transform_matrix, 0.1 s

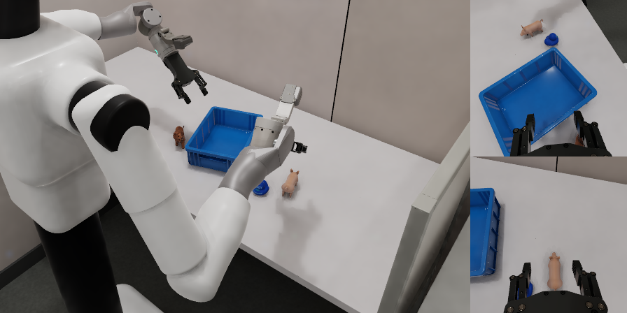R 514 -208 164, 74 25 -63, 33 -94 2, 60. L 523 135 176, -6 -76 -65, -99 14 -7, 55. Camera -311 -739 905, 59 51 -62, 65 -76 0
right matrix: 0.589 0.334 0.736 0.514 0.224 -0.942 0.248 -0.208 0.776 0.019 -0.630 0.164; gripper: 0.060
left matrix: -0.141 -0.988 -0.061 0.523 -0.635 0.138 -0.760 0.135 0.760 -0.068 -0.647 0.176; gripper: 0.055

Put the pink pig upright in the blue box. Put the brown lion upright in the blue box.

right matrix: 0.686 0.335 0.646 0.508 0.248 -0.942 0.225 -0.219 0.684 0.006 -0.729 0.143; gripper: 0.058
left matrix: -0.345 -0.913 -0.218 0.513 -0.718 0.406 -0.565 0.156 0.604 -0.039 -0.796 0.150; gripper: 0.052
